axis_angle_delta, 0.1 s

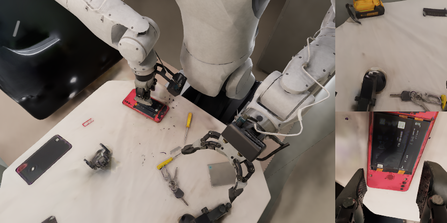R 201 -72 70, -1 3 -100, 95 32 0, 57. L 358 246 239, 95 -14 -27, -15 -99 0, 120. Camera 500 274 717, -39 -34 -86, -65 76 -1

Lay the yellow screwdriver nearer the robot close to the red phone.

right position: -0.4 1.5 0.0; rotation: 0.15 0.06 0.99 9.6; gripper: 4.0
